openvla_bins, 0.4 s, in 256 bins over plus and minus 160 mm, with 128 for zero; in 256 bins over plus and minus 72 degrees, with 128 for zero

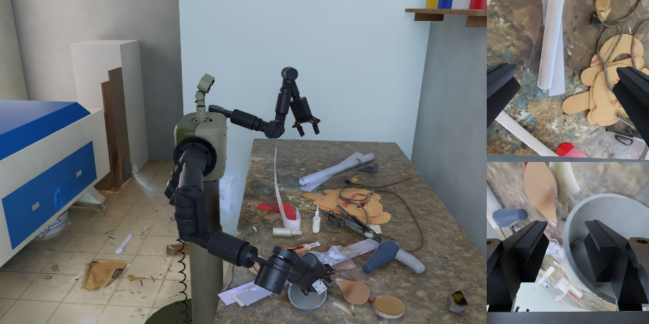R 237 368 1294, 42 43 80, -77 64 5, 34. L 344 -139 2200, 38 87 30, 72 -8 -69, 78. Base. Camera 887, 0 -94 -34

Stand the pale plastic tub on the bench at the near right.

132 130 142 128 128 128 113 128 128 128 128 128 128 255 128 128 128
